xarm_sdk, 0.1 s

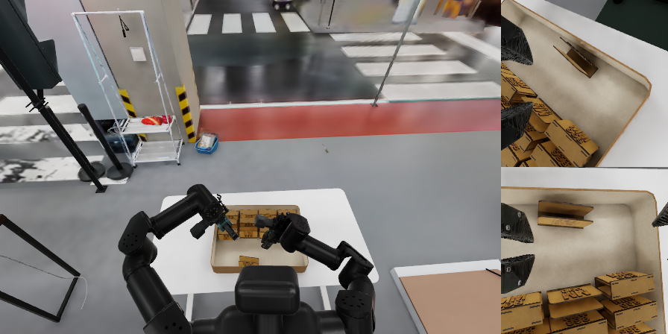R 434 -37 133, 7 40 -91, 99 -14 1, 16. L 449 104 215, 1 -33 -95, 84 51 -17, 48. Camera -98 42 1249, 69 -3 -72, -5 -100 -1
right.set_servo_cartesian([433.9, -37.0, 132.8, 179.5, -24.0, 81.9])
right.set_gripper_position(140)
left.set_servo_cartesian([448.8, 104.2, 214.5, -169.9, 16.3, 123.9])
left.set_gripper_position(431)

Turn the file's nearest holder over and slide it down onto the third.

right.set_servo_cartesian([415.1, -6.0, 126.8, 179.9, -24.3, 81.8])
right.set_gripper_position(127)
left.set_servo_cartesian([443.9, 111.0, 219.2, -165.0, 17.8, 132.3])
left.set_gripper_position(441)
